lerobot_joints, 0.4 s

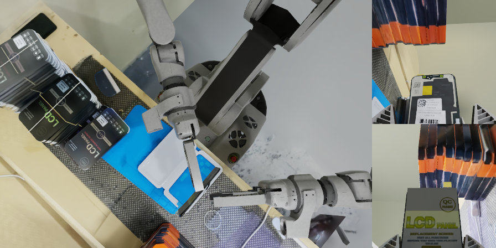R joints -22 -40 -111 -92 157 10 34, 338 128 136, 58 82 -3, 1 -4 -100, 66. L joints 80 16 -26 -76 -86 73 -16, 335 190 137, 70 -71 -1, -2 -3 100, 83. Base. Camera 318 76 702, -13 -11 -99, -66 75 0
{"right_j1.pos": -21.5, "right_j2.pos": -39.5, "right_j3.pos": -111.5, "right_j4.pos": -92.5, "right_j5.pos": 157.3, "right_j6.pos": 10.4, "right_j7.pos": 34.2, "right_grip.pos": 55, "left_j1.pos": 80.3, "left_j2.pos": 16.5, "left_j3.pos": -26.4, "left_j4.pos": -76.2, "left_j5.pos": -86.1, "left_j6.pos": 73.4, "left_j7.pos": -16.2, "left_grip.pos": 69, "forward.pos": 0.0, "left.pos": 0.0, "turn_left.pos": 0.0}

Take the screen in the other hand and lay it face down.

{"right_j1.pos": -24.8, "right_j2.pos": -38.6, "right_j3.pos": -108.3, "right_j4.pos": -90.0, "right_j5.pos": 156.7, "right_j6.pos": 8.1, "right_j7.pos": 35.5, "right_grip.pos": 50, "left_j1.pos": 80.3, "left_j2.pos": 17.0, "left_j3.pos": -25.4, "left_j4.pos": -74.2, "left_j5.pos": -88.7, "left_j6.pos": 72.7, "left_j7.pos": -16.1, "left_grip.pos": 70, "forward.pos": 0.0, "left.pos": 0.0, "turn_left.pos": 0.0}
